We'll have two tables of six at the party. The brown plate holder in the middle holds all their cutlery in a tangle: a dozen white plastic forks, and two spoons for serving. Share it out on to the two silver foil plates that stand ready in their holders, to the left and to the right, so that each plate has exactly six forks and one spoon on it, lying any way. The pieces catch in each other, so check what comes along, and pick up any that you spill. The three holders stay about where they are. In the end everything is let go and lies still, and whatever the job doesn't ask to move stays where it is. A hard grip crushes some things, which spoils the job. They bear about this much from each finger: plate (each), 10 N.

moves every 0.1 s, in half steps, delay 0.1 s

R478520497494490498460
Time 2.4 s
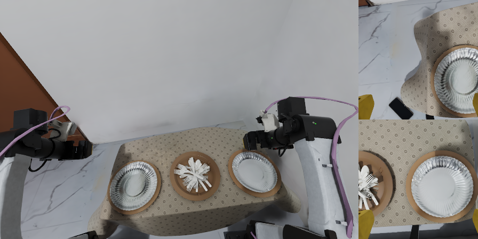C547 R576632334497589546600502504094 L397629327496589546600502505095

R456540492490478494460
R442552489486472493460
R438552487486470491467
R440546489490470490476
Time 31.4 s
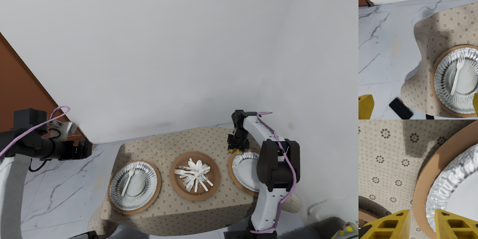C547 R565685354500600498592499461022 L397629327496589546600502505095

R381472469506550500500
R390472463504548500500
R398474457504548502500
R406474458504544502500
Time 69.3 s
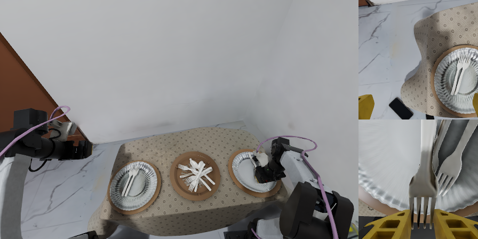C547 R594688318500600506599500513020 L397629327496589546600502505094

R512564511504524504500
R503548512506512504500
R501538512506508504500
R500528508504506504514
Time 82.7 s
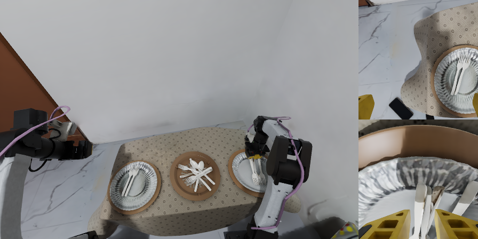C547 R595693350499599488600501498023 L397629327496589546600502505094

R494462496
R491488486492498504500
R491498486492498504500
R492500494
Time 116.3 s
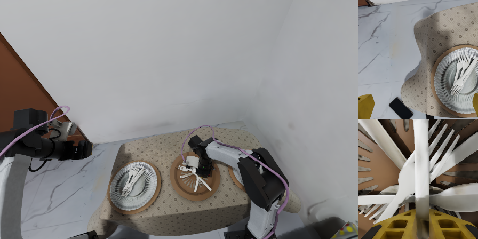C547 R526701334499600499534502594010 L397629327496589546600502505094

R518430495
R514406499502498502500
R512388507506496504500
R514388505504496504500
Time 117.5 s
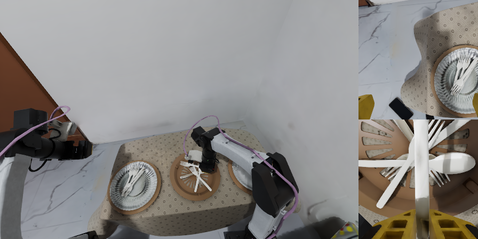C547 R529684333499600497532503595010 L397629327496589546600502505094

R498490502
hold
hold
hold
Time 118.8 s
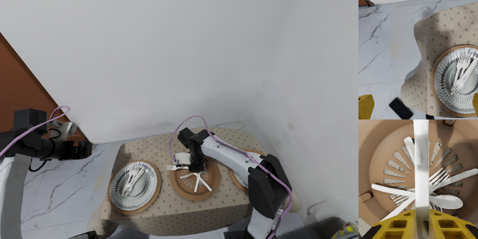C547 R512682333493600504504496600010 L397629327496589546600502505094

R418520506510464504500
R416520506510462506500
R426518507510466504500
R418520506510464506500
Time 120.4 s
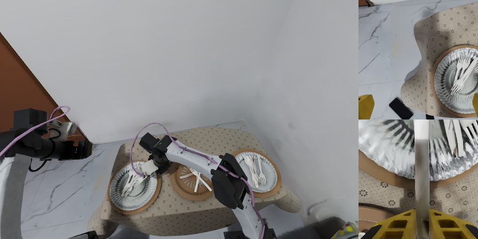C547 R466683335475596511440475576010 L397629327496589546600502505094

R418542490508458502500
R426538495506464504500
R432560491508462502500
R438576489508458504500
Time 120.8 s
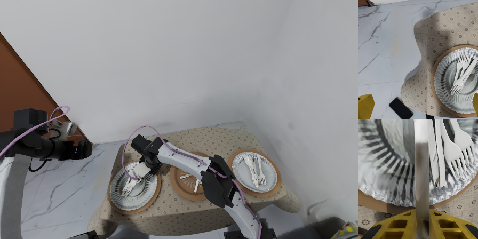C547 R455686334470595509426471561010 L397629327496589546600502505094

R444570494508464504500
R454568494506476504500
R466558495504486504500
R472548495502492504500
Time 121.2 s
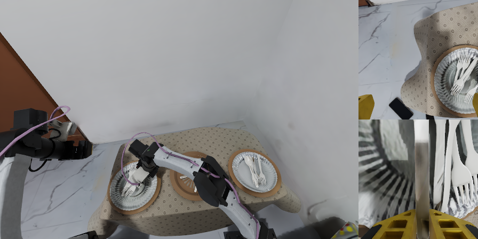C547 R451693334469595508420469551010 L397629327496589546600502505094

R480550493
R488554489498496498514
R493554488496496496513
R493506486496496496508
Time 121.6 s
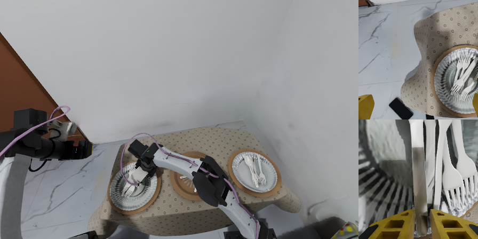C547 R449694335466594509420466549019 L397629327496589546600502505094

R493458488
R493458488
R493482488
R505522480494498492500
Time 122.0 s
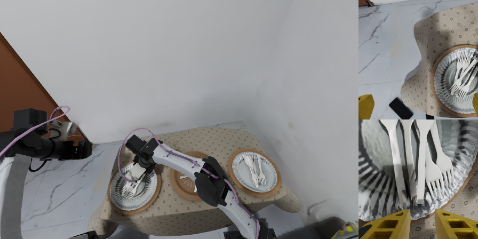C547 R447685336463593510420463548023 L397629327496589546600502505094

R505530480494498492500
R497528486496498496500
R495526488
R497526488
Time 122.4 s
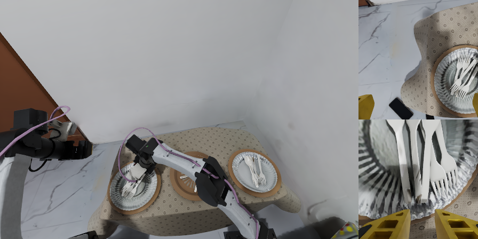C547 R448685335466594509419466548023 L397629327496589546600502505094

R496524490
R498520496
R496512502
R498506504
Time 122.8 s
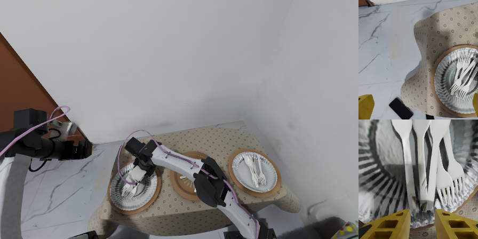C547 R448688333467594507418468548023 L397629327496589546600502505094

hold
hold
hold
hold
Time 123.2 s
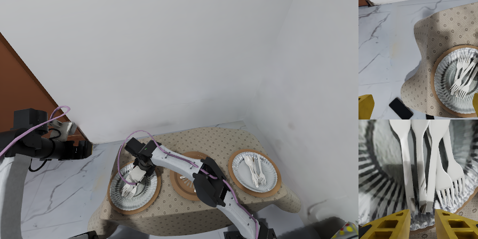C547 R448689333467594507418468548023 L397629327496589546600502505094

R504500502500504498500
R514496505498510498500
R528494507494518498500
R546488510490530496500
R560472513488542497500
R573450521488554499500
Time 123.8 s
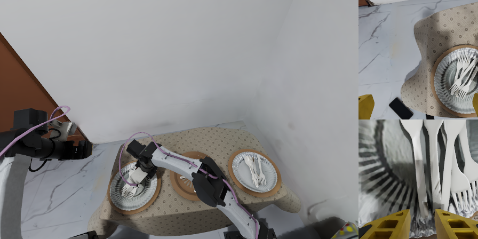C547 R452694332472596504422475557023 L397629327496589546600502505094

R587430524490566502500
R597422520488574501500
R607426515488580499500
R616436509486586497500
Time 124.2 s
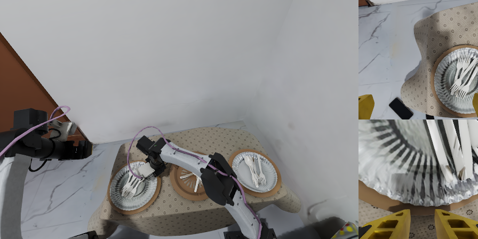C547 R466689335475597504443482581023 L397629327496589546600502505094

R624446501484592495500
R630452494484596493500
R633454488484598493500
R633456482486600491500
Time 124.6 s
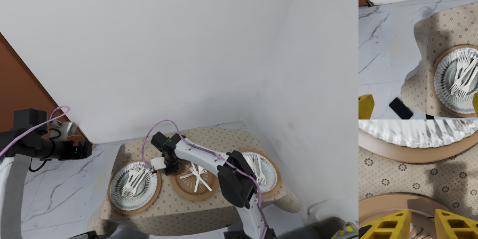C547 R483686334481598503478493597023 L397629327496589546600502505094

R631460476488600491500
R627464470490598490500
R622470463490596490500
R616474461492592490500
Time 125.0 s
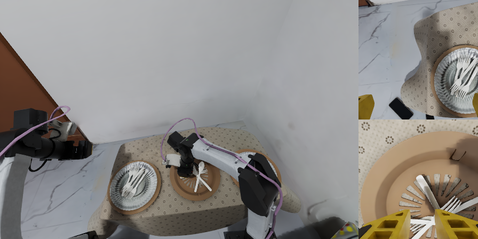C547 R505683328488599501530502595023 L397629327496589546600502505094

R608480461494588490500
R600482460496580490500
R588484464498572490500
R578486467498564490500
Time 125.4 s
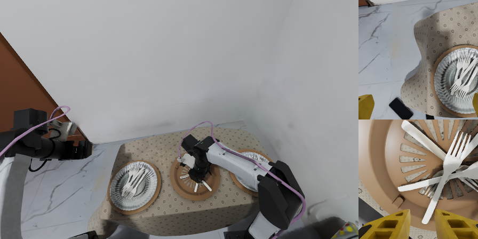C547 R520684321493600499564505576023 L397629327496589546600502505094

R565486473500554490500
R553488478502544490500
R539486486504532492500
R526484493504520494500
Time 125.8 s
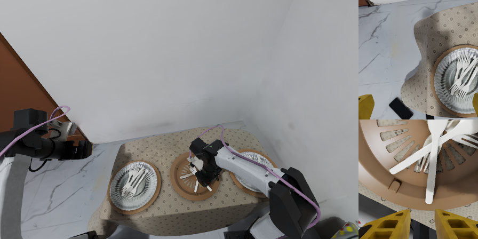C547 R527684317496600497579505562023 L397629327496589546600502505094

R520482499506512496500
R518482501506508496500
R518482501506506496500
R518482501506504496500
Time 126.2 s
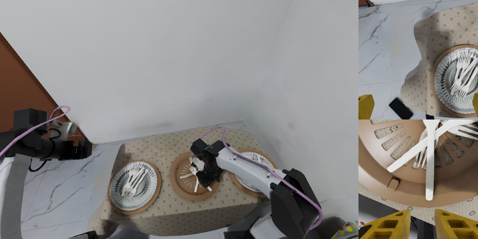C547 R528684316496600497582505557023 L397629327496589546600502505094

R518482501506504496500
R516486501504502496500
R510492500
R506498500
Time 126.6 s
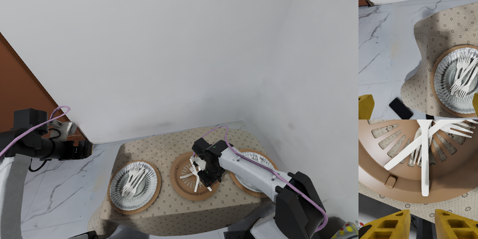C547 R529682316497600500583503556023 L397629327496589546600502505094

hold
hold
R498500504
R496500502
R496500502
R496500502
R496500502
R496500502
R496500502
R496500502
R498500502
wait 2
R498500502
R498500502
R498500502
hold
R494528508502500500508
R491558516502500500508
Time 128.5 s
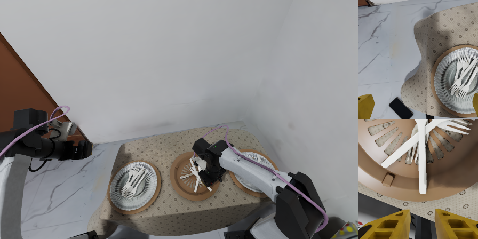C547 R530682317498600500583502556026 L397629327496589546600502505094

R489586518500498500505
R496574510
R496560506
R498548506
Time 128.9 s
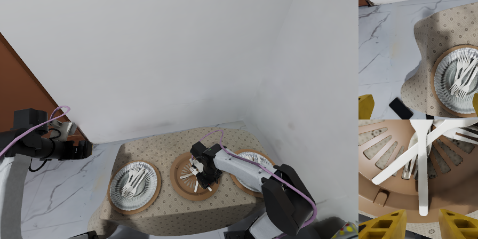C547 R528693319499600499583502556030 L397629327496589546600502505094

R502550500
R504552496
R504540496
R504528496
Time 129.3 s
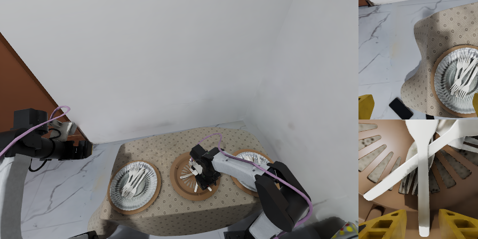C547 R528698319498600500583502556030 L397629327496589546600502505094

R506518494
R508514490
R511514488496498498495
R511514486496498498495
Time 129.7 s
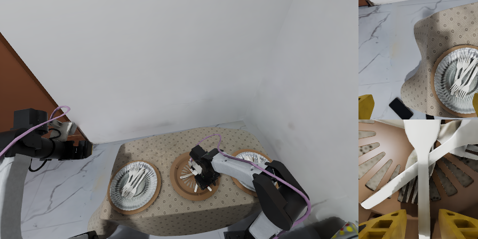C547 R527699320497600502583502556029 L397629327496589546600502505094

R511514486496498496494
R510510490496500498494
R504504496498500498494
R502502498498500500494
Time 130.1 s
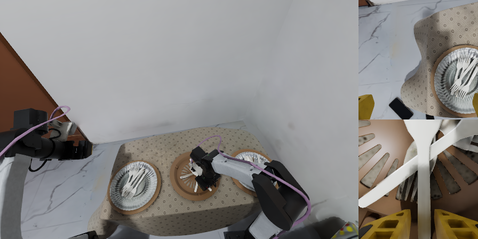C547 R528701319498600500582502557020 L397629327496589546600502505094

R502502498498500500494
R502502498498500500494
R502500498500500500495
R502500498500500498495
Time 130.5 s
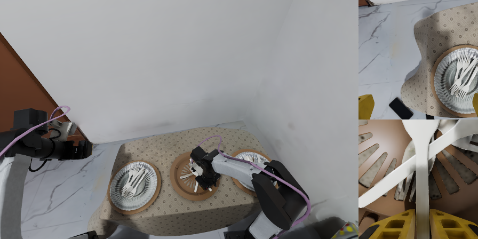C547 R529701319498600500582502557013 L397629327496589546600502505094

R500500498500500500495
R500498500500500500495
R500500498500500500495
R500500500500500500495
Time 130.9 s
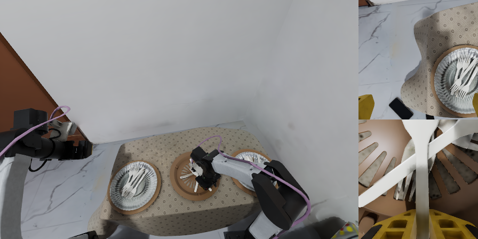C547 R529701319498600500582502557010 L397629327496589546600502505094

R502476494500500500507
R507456488
R507428486
R504406490
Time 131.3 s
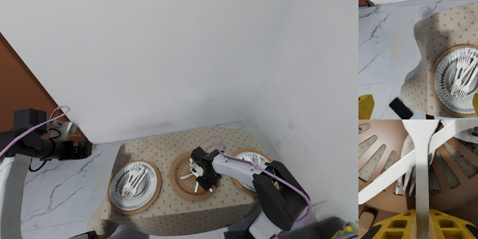C547 R530700317499600498582502557010 L397629327496589546600502505094

R500394498504502502500
R502396494
R504428490
R507456488
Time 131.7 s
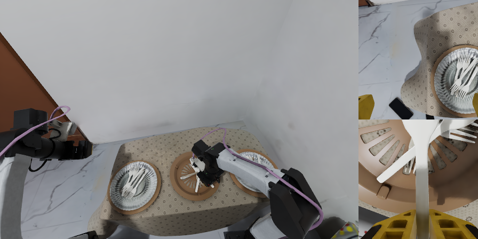C547 R529686318498600501582502557010 L397629327496589546600502505094

R507476488
R502482494
R498482500
R496482504504502502500
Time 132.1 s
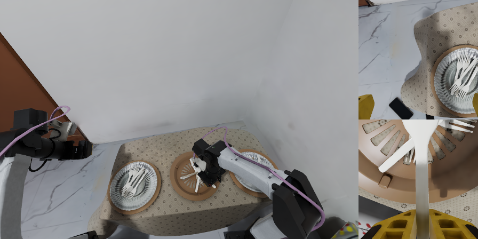C547 R531684316500600498582502557010 L397629327496589546600502505094

R496482504506502504500
R496484504506502504500
R498492502
hold
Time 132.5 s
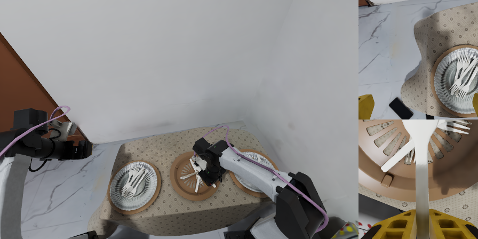C547 R530682316498600500583502556010 L397629327496589546600502505094

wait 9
R528504505500508500500
R558506509500516500500
R576508509500522500500
R588508504500522500500
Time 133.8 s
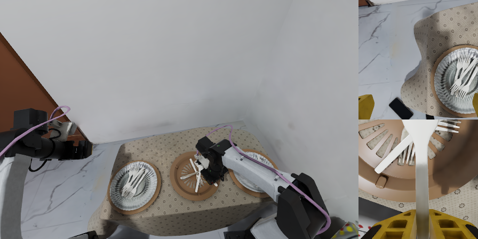C547 R537682318498600500588502548010 L397629327496589546600502505094

R588506504502520500500
R582508504502518500500
R584510504502518500500
R584510504502516500500
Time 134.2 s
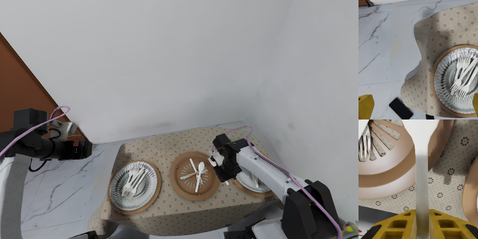C547 R550683320498600501594502535010 L397629327496589546600502505094

R582510504502516500500
R582508504502516500500
R584508504502516500500
R580508502502514500500
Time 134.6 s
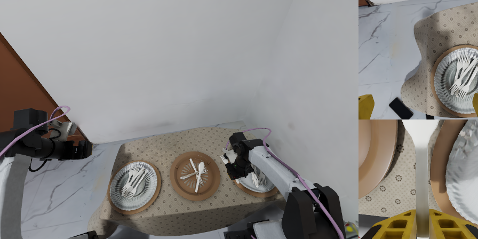C547 R562684322498600502597501523010 L397629327496589546600502505094

R580514502502514500500
R580518502502514500500
R576522501500514500500
R570542501498516502500
